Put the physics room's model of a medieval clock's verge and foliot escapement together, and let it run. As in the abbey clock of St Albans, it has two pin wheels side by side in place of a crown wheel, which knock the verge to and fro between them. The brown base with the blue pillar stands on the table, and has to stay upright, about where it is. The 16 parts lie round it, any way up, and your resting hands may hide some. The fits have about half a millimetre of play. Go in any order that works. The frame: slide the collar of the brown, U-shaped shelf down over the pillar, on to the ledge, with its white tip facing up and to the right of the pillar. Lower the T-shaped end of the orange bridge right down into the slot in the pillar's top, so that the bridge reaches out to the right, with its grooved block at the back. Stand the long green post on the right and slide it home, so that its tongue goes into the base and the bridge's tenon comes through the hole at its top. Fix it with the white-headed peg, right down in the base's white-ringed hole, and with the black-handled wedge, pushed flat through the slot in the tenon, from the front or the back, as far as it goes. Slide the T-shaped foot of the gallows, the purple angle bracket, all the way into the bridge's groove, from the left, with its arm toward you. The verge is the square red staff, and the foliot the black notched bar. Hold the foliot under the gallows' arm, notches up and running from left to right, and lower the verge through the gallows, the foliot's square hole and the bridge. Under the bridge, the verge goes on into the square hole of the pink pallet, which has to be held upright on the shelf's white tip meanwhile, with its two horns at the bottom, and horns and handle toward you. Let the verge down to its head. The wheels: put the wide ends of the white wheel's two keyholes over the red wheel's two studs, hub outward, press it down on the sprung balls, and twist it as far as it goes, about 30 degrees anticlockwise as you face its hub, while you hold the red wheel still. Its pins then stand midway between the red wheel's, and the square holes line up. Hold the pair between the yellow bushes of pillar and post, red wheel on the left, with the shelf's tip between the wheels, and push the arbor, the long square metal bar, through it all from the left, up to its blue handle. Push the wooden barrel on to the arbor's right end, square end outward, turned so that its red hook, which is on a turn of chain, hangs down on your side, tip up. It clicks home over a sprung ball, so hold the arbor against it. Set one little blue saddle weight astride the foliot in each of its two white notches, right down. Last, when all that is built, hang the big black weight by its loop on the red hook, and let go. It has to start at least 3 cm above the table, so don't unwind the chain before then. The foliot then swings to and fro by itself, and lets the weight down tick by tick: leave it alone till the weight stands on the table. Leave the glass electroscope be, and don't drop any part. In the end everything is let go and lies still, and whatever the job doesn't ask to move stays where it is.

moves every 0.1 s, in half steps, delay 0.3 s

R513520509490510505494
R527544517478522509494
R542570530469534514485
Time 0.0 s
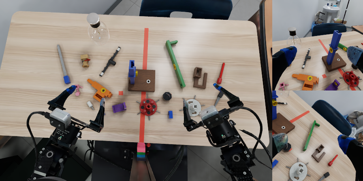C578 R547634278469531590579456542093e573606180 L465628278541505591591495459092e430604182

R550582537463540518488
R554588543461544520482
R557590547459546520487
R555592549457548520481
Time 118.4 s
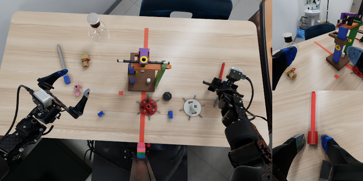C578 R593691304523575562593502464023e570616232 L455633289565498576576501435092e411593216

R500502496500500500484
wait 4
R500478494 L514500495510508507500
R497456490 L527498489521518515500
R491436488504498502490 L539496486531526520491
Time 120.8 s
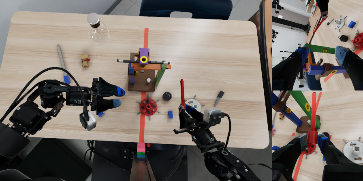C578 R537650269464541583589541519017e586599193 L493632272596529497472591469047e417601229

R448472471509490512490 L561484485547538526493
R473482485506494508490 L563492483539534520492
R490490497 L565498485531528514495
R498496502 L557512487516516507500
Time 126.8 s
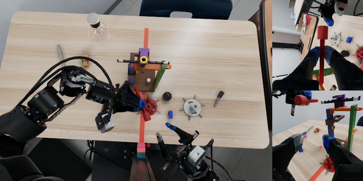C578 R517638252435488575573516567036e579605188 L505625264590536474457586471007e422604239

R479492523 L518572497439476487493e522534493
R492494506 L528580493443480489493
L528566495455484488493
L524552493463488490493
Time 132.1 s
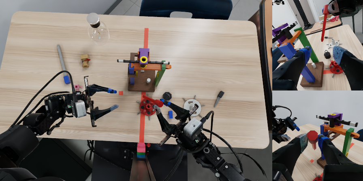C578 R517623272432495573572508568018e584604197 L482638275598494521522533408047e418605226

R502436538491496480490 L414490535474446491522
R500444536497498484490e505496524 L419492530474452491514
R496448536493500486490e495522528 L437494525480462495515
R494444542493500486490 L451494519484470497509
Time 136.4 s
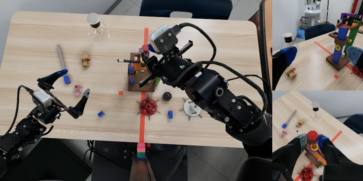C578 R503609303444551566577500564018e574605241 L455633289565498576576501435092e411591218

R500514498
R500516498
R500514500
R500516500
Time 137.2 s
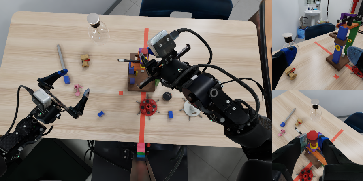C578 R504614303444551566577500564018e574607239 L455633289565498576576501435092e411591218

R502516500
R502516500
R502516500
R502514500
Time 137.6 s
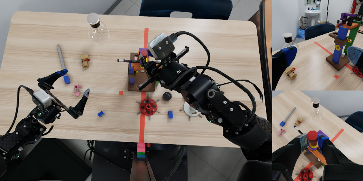C578 R503617303444551566576501565018e575608238 L455633289565498576576501435092e411591218

R502514500
R500514500
R502514500
R502514500
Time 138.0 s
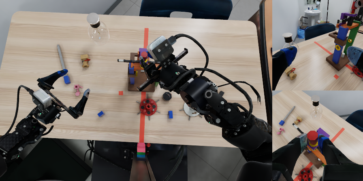C578 R503619303444551566576501564018e575609237 L455633289565498576576501435092e411591218

R500516500
R500516500
R502510500
hold
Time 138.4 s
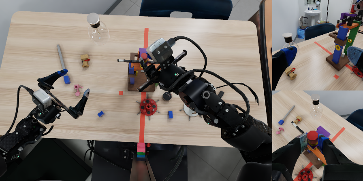C578 R503622303444551566576500564018e575609236 L455633289565498576576501435092e411591218

hold
hold
R500500500500500500514 L492526496496496508494
L482552493493492514494
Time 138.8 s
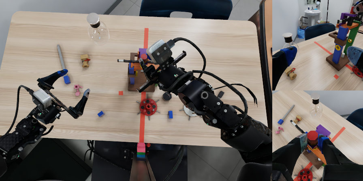C578 R503623303444550566576500564018e575610236 L455633289565498576576501435092e411592217

R500500502500500500506 L467586486485488525484
L461612480480484531487
R498496500500500500505 L455626476478482535479
R498496500500500500507 L455634476478480537485
R502490494502500502508 L457626478480480535480
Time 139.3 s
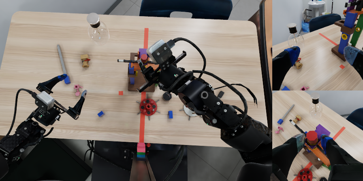C578 R504623303444551566577500564027e575610236 L448647288558514581580510441074e412595217

R507486490 L463612480482482531487
R521476473 L473586485487488525488
R532468462 L482566491491490516494
R552482459506502506508 L492536496496494508500
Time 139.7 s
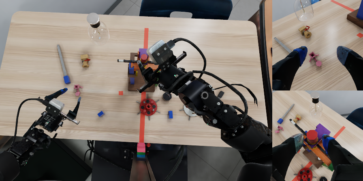C578 R504623302444551566576500565035e576609234 L438671283539539583583524450048e415602216

R566498463513504509508 L502514498
R592530459517506513520 L504502500
R608546458523508519516
R626568453521512519524
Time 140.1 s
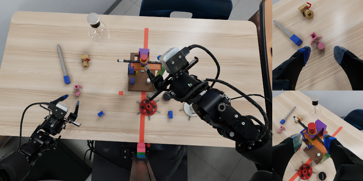C578 R511618296443545569577500564041e582605227 L435679282532545583583528453043e418607216

R632576455519512517517
R620572458517510515522
R608566462515510513514
R583550472513508511514
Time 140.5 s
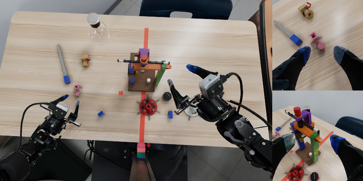C578 R532623289441519579580501560068e592593209 L435679282532545583583528453043e418607216

R561540477509508510508e487530481
R531522488504504506500
R514508497
hold
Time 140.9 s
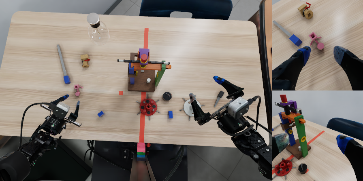C578 R551632283444503583583501556090e592591205 L436679282532545583583528453043e418607216

hold
hold
L503514512
L503526520
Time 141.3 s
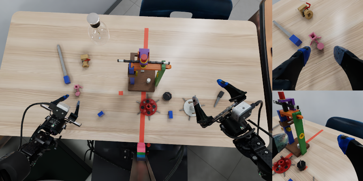C578 R553634282445502584584502555092e591594203 L436679282532545583583528453043e419607216

L507524520
L507518520
L505516516
L505514514
L505512512
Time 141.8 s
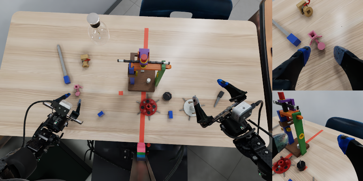C578 R553634282445501584584502555092e591594203 L436683285532545583583529453043e422611218

L505512512
L503512510
L505512510
L504510508
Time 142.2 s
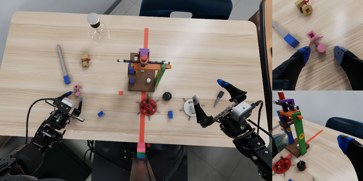C578 R553634282445501584584502555092e591594203 L436687287532545583583529453043e425615221

L502504506500500498460
L502502502500500498460
L500500500500500498472
L500502498500500498485
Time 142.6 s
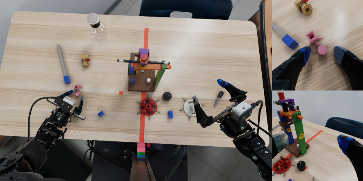C578 R553634282445501584584502555092e591594203 L437688289532544584583529453028e427617222

L500502498500500500485
L500502498498500500485
hold
hold
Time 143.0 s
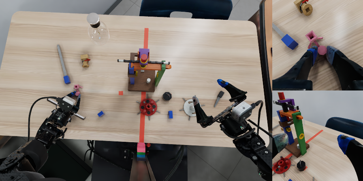C578 R553634282445501584584502555092e591594203 L437688289532544584584529453016e428617222

hold
hold
R492500496512494491500 L498480492
R482498493523486481500 L497458486
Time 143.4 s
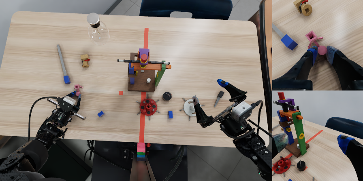C578 R553634282445501584584502555092e591594203 L437688289532544584584528453016e427616222

R474500491531480470494 L499438476
R467498490536476464494 L504432470500504500490
R465500488540474464491 L542434462498514494490
R465500488542472462494 L568438460495520490490
R465500488542472462492 L594440459493524486490
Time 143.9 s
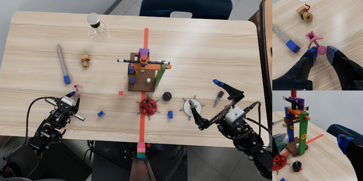C578 R549634280435497576575479563089e590596204 L439680287533544584584527453016e421610218

R465498488542472462494 L600440459493526486490
R463498488542472462492 L608438456495528484490
R463498486542472462494 L608438458495528482490
R461496486542472462492 L608438460495526482490
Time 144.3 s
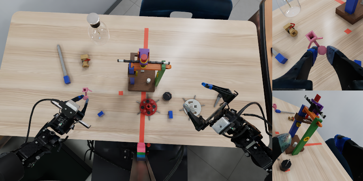C578 R540634276419497558547438563078e589599206 L457666279550543575577518439016e414599216

R459496486542472462495 L610436462495526482490
R461494486544470462492 L612434464497528482490
R463496486544470462494 L612432466497528482490
R463494488542472462492 L603438471497524482490e514532493
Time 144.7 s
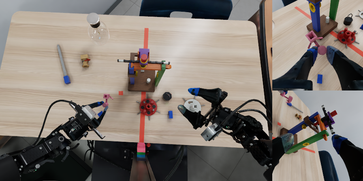C578 R533635272410505543519415549070e590599208 L476657271565541564567507426016e413596216

R463494486542472462495 L595440473499520482490e518538493
R463494484544470462492 L571452480499512484490
R463496484542470462494 L557464481497512488490
R455498488535476470494 L532480492500506494490
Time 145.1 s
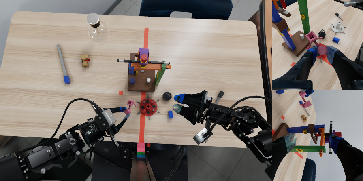C578 R526635269406521528485404522060e590597211 L496646264579536549553499415016e414599217

R450502495529480476500 L514486501
R448510501515488489500 L504494502
R450512507506496498500 L502496502
R470510506 L502496502
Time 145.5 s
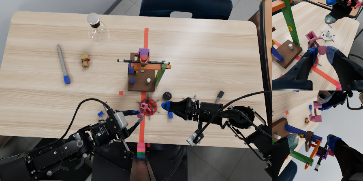C578 R517637266410541518457410489052e590598213 L505641261584533543547494412016e416604216

R488502503 L502496502
hold
hold
hold
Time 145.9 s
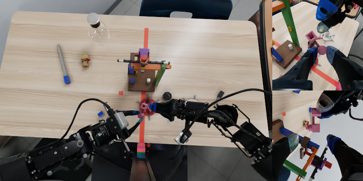C578 R511638267410541517457411486052e588602215 L505641261584532543547494412016e416604216

hold
R490506501498500502500
R482510501
R484508501
R488506503
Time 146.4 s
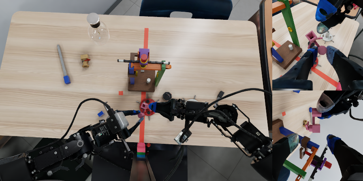C578 R510638267410540517457411486052e587603216 L505641261584532543547495412016e416604217

R488508505
R488508505
R488506503
R488506503
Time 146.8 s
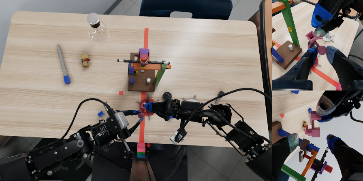C578 R507640267410540517458411486052e586605217 L505641261584532543547495412016e416604217

R486506503
R492504502500500500460
R498502502500500500460
R502502502500500500462
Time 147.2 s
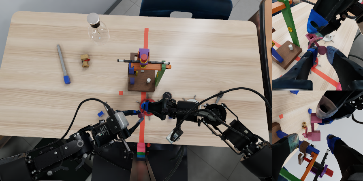C578 R505641267410540517458410486052e584607218 L505641261584532543547495412016e416604217

R500500500500500500472
R502500502500500500472
R500500500500500500472
hold
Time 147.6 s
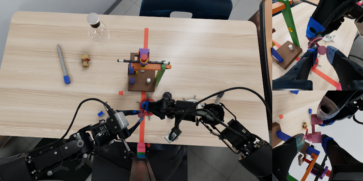C578 R504641268410540517457411486030e584607218 L505640261584532543547495412016e416604217

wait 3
L500500500500500500514
hold
hold
L500500500500500500494
hold
L500500500500500500504
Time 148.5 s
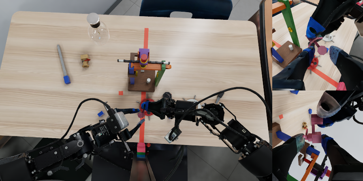C578 R504641268410540517457411486029e584607218 L505640261584532543547495412028e416604217

L500500500500500500505
hold
hold
hold
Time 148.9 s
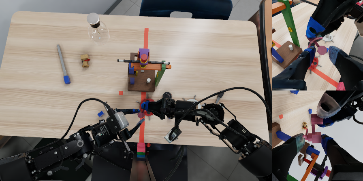C578 R504641268410540517457411486029e584607218 L505640261584532543547495412026e416604217

hold
L490496497
L480494491
L457488480
L440484471498500500500
R524500499494500508490 L441496473499502484505
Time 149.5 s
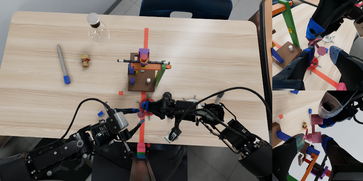C578 R504641268410540517457411486029e584607218 L505639261585531543547495412028e416602216

R546498498489502517490 L451512479502506468505
R568506498477508527490 L472526493502506462506
R572508498472508538490 L494526502502506460500
R518514501470508538490 L525514515501502474500
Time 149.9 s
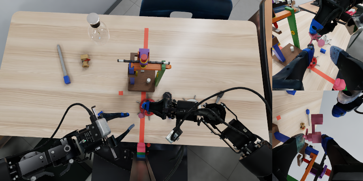C578 R507640267407534515464407489029e584607217 L495635256590516542543490410032e412595216

R460512506472510538490 L543508526502498492500
R432500502478504533490 L533496518
R440504499483502523490 L512494507
R468502502493502512490
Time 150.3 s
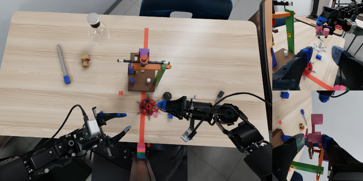C578 R513641268402515516486401506029e584608216 L497639257592500539539483409035e415601214

R488500501496500506490
hold
hold
hold
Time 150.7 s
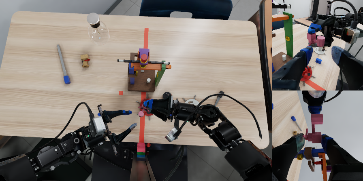C578 R504641268401502516500401516029e578614217 L499638258592499539539483409035e417604215

hold
L508502508500504502500
L517500511500508506500
L515496511500506502500
L514494509502504500500
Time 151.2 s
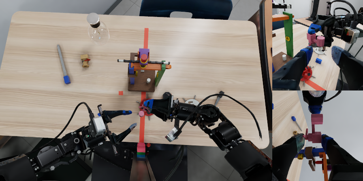C578 R504641268401502516500401516029e577614217 L500638259592500538538484409035e417605215

L516496507
L514496505
L514498505
L516500505
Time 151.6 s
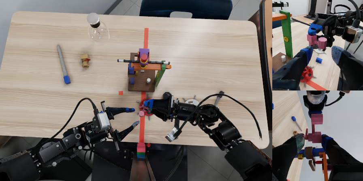C578 R504641268401502516501401516029e577614217 L502639260593502536536485408035e418606216

L514498505
L508500504498500500465
L504500502498500500465
L502498500500500500480
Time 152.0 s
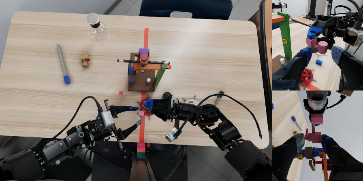C578 R504641268401502516501401516029e577614217 L505638261593501536535485408035e419608217

L500498500500500498484
L500498500500500498484
L502500500500500500484
hold
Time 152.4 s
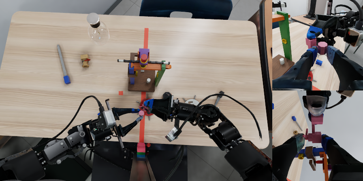C578 R504642268401502517501401517029e577614217 L505639262593502536535485408017e419608217

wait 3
R500500500500500500514
hold
hold
R500500502500502500495
hold
R500500502500500500504
hold
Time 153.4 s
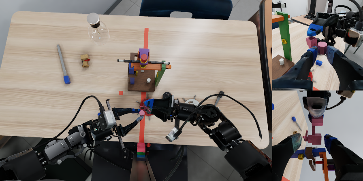C578 R504641268401502516501401516041e577614217 L506639262593502536535485408016e420609217

hold
hold
hold
hold
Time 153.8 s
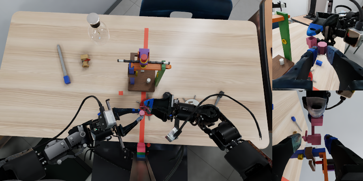C578 R504641268401502516501401516043e578614217 L506639262593502536535485408016e420609217

R514500499
R528500497
R554502493498504498500
R572502494496506496500
R556494503478514497500 L499504520504488502490
R531482518464526500500 L500508542510478503490
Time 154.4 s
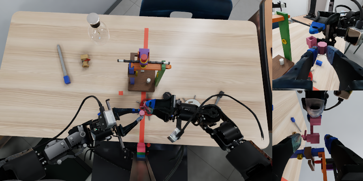C578 R507640267401500515502401516043e579613217 L506639262593502536535485408016e420609217

R507470526454534502500 L503512562514466505490
R497466528446536503500 L502514578518458507490
R493464528444536503500 L504508574516460505490
R491462526446536503500 L507506566514466503490
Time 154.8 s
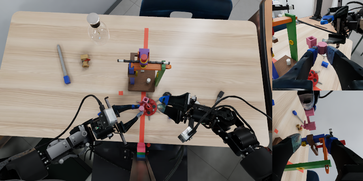C578 R515637272406506532507407537043e584607213 L505640269587502548548492413016e422612217

R489462527446536503496 L507502552510480501490
R489462527446534503500 L504500540506488500490
R487458529448534503500 L502498536504494500490
R488454535450536503500e477534521 L502498534
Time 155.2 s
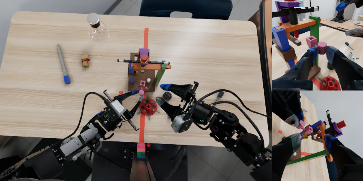C578 R514631279418522552525430568042e587604211 L506642282574500567567502426016e428618217

R486448537452536504500e466548540 L501498524
R484446537452536506500 L501498512
R486446539452536504500
R484442543454536504500
